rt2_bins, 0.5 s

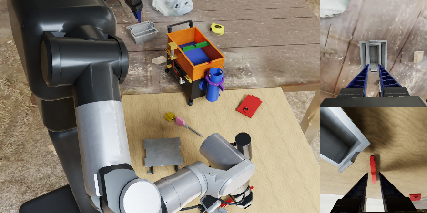R 310 -419 20, 26 1 -97, -4 100 0, 34. L 412 505 105, 26 0 -97, 0 -100 0, 30. Camera -108 -718 895, 32 61 -73, 89 -46 0

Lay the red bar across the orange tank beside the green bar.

0 128 128 126 128 128 128 182 128 128 128 128 128 128 180
